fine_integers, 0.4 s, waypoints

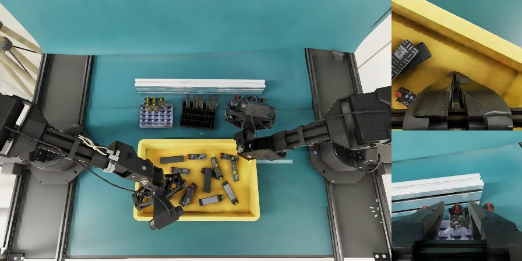R 170 -169 81, 94 -18 -30, -19 -98 1, 30. L -151 109 17, -31 -14 -94, -43 90 0, 1. Camera -158 24 806, 29 -1 -96, 0 -100 1
17038,-16947,8068,24326,-2251,17841,2971,-15101,10912,1652,6123,-27301,1045,127

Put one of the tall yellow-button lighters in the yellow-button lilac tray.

16506,-16776,8540,24945,-2428,17065,3196,-11257,12435,1851,6357,-27294,1067,28
